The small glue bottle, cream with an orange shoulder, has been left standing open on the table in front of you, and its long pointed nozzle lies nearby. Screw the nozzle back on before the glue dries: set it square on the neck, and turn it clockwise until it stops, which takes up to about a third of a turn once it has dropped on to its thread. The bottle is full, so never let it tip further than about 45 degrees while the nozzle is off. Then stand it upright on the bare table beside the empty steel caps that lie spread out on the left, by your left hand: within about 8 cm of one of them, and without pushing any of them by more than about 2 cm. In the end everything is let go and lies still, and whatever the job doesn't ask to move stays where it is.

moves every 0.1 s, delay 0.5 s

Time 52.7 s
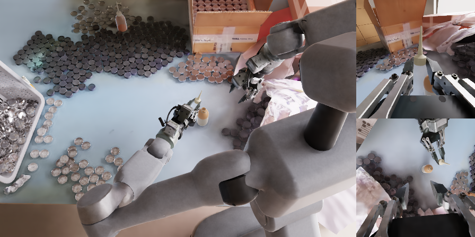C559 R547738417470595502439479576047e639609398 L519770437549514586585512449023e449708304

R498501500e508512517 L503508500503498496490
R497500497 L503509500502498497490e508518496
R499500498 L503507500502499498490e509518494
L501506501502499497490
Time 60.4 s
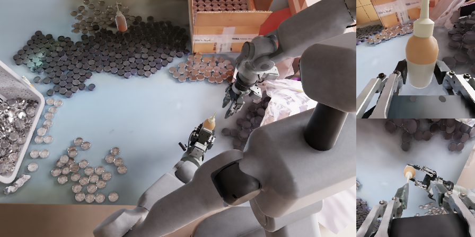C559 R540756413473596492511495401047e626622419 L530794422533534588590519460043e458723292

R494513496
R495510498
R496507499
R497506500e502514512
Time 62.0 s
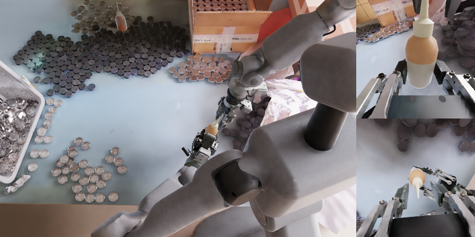C559 R535775412473596492511495401047e618638432 L532794416532537587589520459043e457720290

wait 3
R498505501
R497508502501500499500
R498507501
R498506500
R498506501e498510506
R497507501e498512507
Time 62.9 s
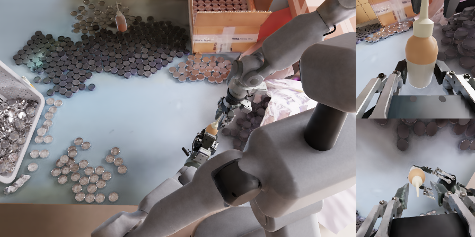C559 R535775412473596492511495401047e618638433 L532794416532537587589520459043e457720290

R498505500
R499502500500500499494
R500500500500500499494
R499500500500500500488
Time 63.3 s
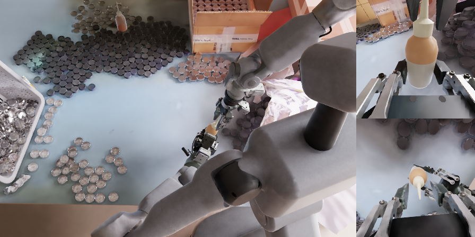C559 R533777413474596493511496401047e616640434 L532794416532537587589520459043e457720290

R500500499500500500488
R500500499500500500488
R500500500500500500488
R500500500500500500488
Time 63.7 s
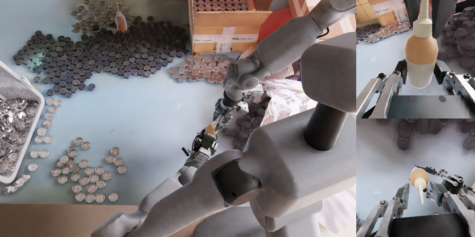C559 R533779413474596493511496401044e616643435 L532794416532537587589520459043e457720290

R500500499500500500488
R500500500500500500488
R500500500500500500494
R500500500500500500494
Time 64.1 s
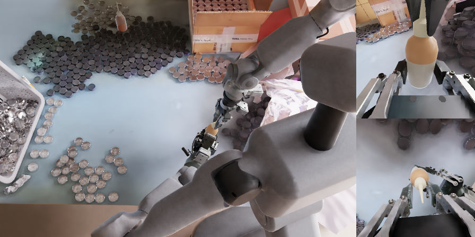C559 R533779413474596493511496401030e615643435 L532794416532537587589520459043e457720290

R500501500500500500494
R500501500500500500504
R500501500494522498500
R500501500488545497500
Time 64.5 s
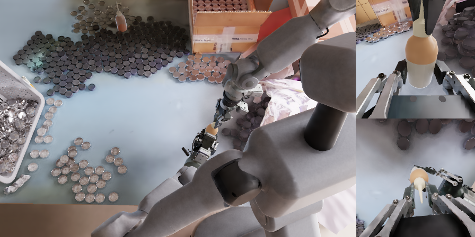C559 R533779413474596493511496401023e615643435 L532794416532537587589520459043e457720290

R500500501487551497500
R500500501487551496500e509513509
R500500500487550496500e511517511
R499501500487551497500
R499501500487551497500
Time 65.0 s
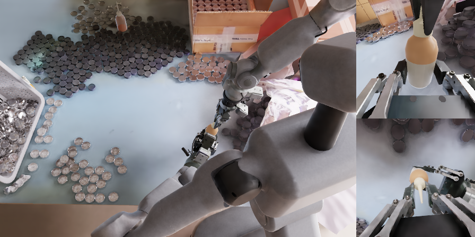C559 R533779413475596493486489401023e616643436 L532794416532537587589520459043e457720290

R500500499486551497500
R499500499486551497500
R499500499486551497500
R499499498490536498500
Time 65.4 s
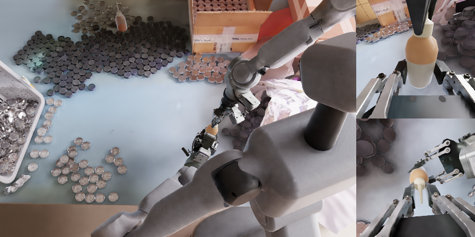C559 R533779413475597494421476444024e619648439 L532794416532537587589520459043e457720290

R498499498494521499500e503504502
R498498499495518500500e499496498
R499497500496517500500
R500497500496517499500
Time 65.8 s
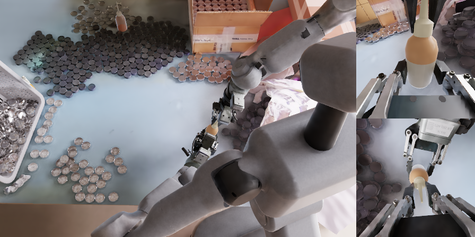C559 R533779413475597494405477521024e623654443 L532794416532537587589520459043e457720290

R499497500495518499500e499495498
R498498500497510500500e496490496
R499499501
hold
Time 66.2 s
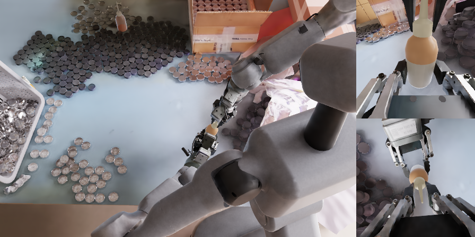C559 R533779413475597494419483557024e625658444 L532794416532537587589520459043e457720290

hold
hold
hold
R499499500500500501514
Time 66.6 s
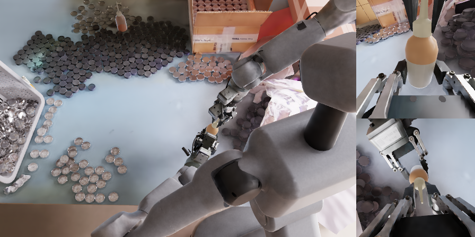C559 R533778413476597493431487571023e625657444 L532793416532536587589520459043e457720290

R499499500500500501514
R500499500500500500511
L502497500
L502497500
L501498500
hold
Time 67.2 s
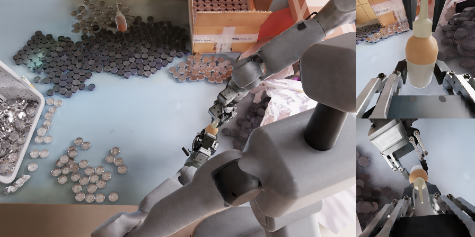C559 R533778413475597494431487571029e625657444 L532794416532537587589520459043e457720290

R502492501500500500514
R505483502500500500514
R506472503500500500510e507462483 L492499499
R508466503e507452476 L483499498
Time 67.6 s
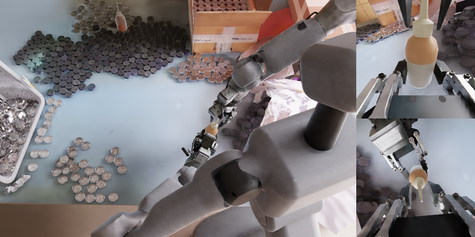C559 R533778413475597494431487571036e626657444 L532794416532537587589520459043e457720290

R508472508 L483500498
R508473506 L475501496501500499490
R509470504e511463474 L468500494
R508468504e509458469 L462503494499499500490
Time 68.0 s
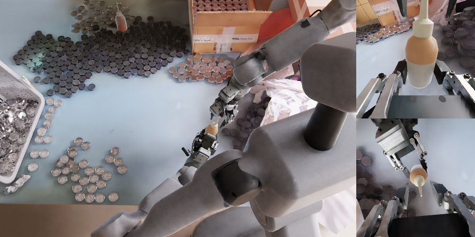C559 R534773412475597492431488571048e628653442 L532794416532537587589520459043e457719290

R509474508 L464501495500499499490
R508479505 L463500495
R506481503e507478479 L462502495500500499490
R503488502e499480480 L463501495
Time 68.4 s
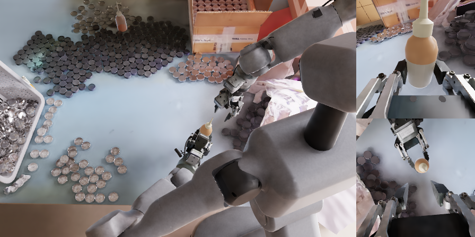C559 R537761413475597492431488571049e631640435 L524792415533535588589519459043e455712289

R503497505 L462502495500500499490
R502501502 L463501495
R501501500 L462501496501499499490
R501501500e495493492 L461500495501499498490
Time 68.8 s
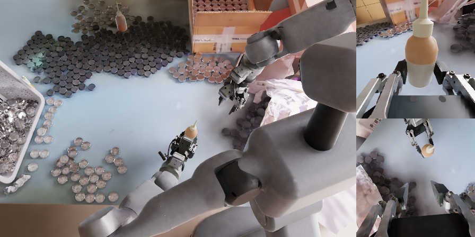C559 R540751414475597493431488571049e635629426 L510792412534534588590516459043e453703289

Re495492491 L462501495
R502501503 L461501496500500499490
L461501496501500497490
L460502496
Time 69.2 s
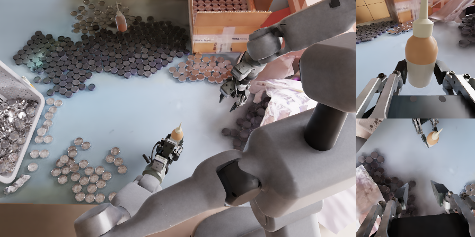C559 R540749415475597493431487571049e635624422 L496792410535532588590514459043e452696290

L461503495501499498490
L462501495501500496490
L461503495501500497490
Re497496495 L461504497502499497490e505521495
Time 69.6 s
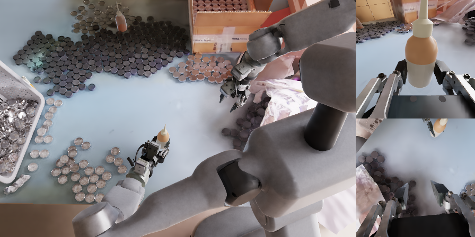C559 R540749415475597493431487571049e634623420 L482792408537530588591510459043e451694290

Re497496495 L465507496501499496490
L469507495501499497490
L473504497501499498490
L483502500
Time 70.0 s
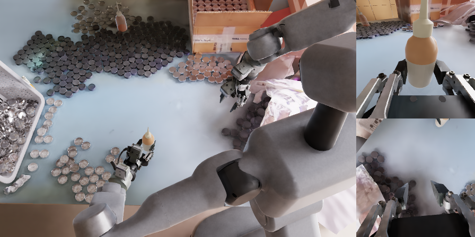C559 R540749415475597493431487571049e634623420 L468792405539526588591505459043e452697290

L489506500e506515495
L492508500e508519493
L491509499
L491507499
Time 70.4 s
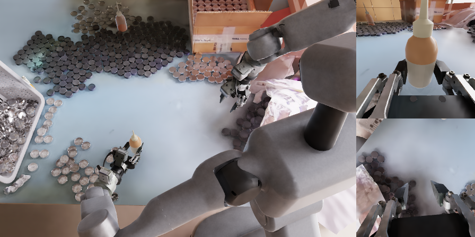C559 R540749415475597493431487571049e633622419 L457794403540522589591500458043e453705288

L493505500
L494505500
L496504500e508515493
L497505500e510517492
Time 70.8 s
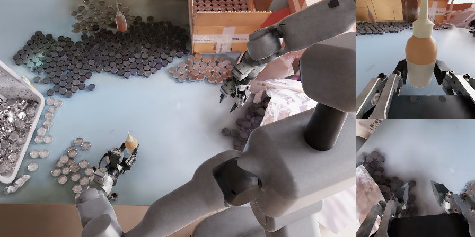C559 R540749415475597493431487571049e633622419 L453797403540522589591500459043e455711287

L496504500
L497503500
L499502500
L499502499e504505496
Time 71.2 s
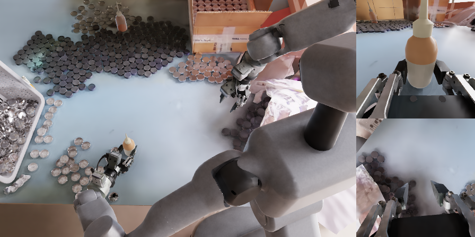C559 R540749415475597493431487571049e633622419 L451799403540522589591500459043e457714287

L499502499e504505496
L499502499
L499502499
L500502499
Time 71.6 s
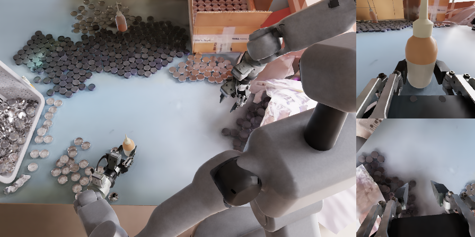C559 R540749415475597493431487571049e633622419 L450800403540521589591501459043e459719286

hold
hold
hold
L500501499500500500531
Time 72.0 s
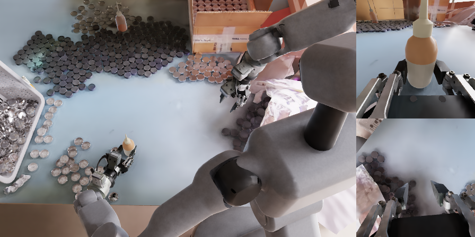C559 R540749415475597493431487571049e633622419 L450800404540521589591501459043e460720285

L500501499500500500531
L500501499500500500527
L501498501500500500510
L501498501
L500498501
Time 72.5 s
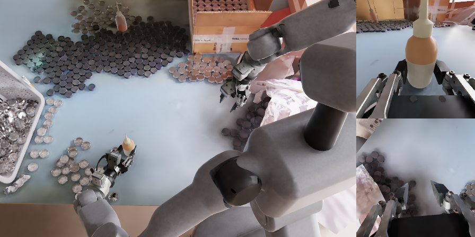C559 R540749415475597493431487571049e633622419 L450800403540521589591501459044e460720285

L499498501
hold
L497497495
L495496489
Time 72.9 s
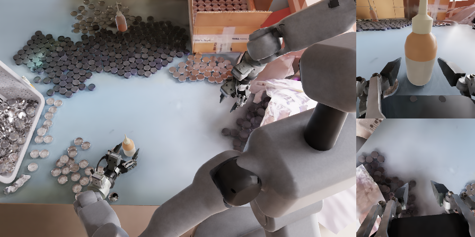C559 R540749415475597493431487571049e633622419 L450801403539522589591500459072e460720285

L491492481
L489488476e505491486
L488484475e506489483
L488481477
L491479479
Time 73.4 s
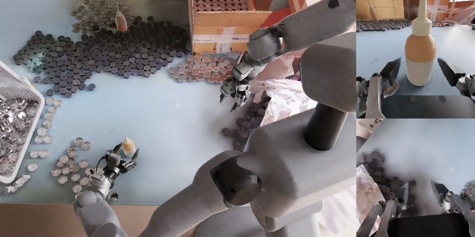C559 R540749415475597493431487571049e633622419 L450800402540522589591500459072e460719284

L492478480
L498489488e505493490
L502499495e509509489
L500498500
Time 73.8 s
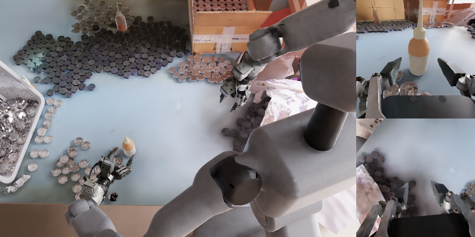C559 R540749415475597493431487571049e633622419 L445794393539522589591500460072e460713280

hold
hold
hold
hold
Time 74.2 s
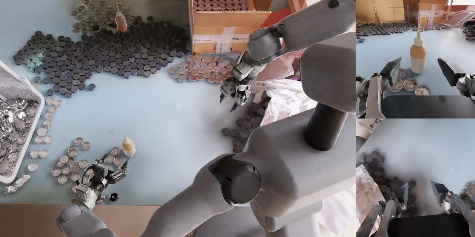C559 R540749415475597493431487571049e633622419 L443788386540523589591500459072e459705278

hold
hold
hold
hold
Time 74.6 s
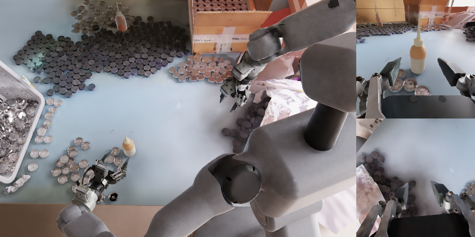C559 R540749415475597493431487571049e633622419 L443788386539522589591500459072e460706276

hold
hold
hold
hold
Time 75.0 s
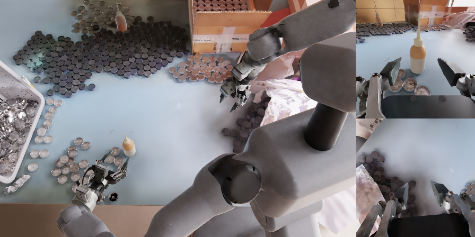C559 R540749415475597493431487571049e633622419 L443788386539522589591500459072e460706276

hold
hold
hold
hold
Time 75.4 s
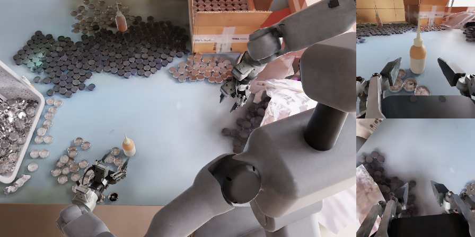C559 R540749415475597493431487571049e633622419 L443788386539522589591500459072e460706276

done
